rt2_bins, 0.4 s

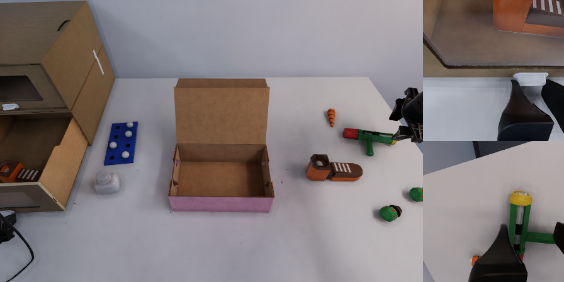R 478 -466 78, 29 -6 -96, -94 20 -29, 54. L 257 522 19, 74 3 -67, 4 -100 -1, 31. Camera 10 31 575, 65 1 -76, -1 -100 -1

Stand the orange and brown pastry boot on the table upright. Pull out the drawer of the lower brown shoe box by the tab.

0 128 128 128 128 128 128 116 120 127 136 130 125 130 127
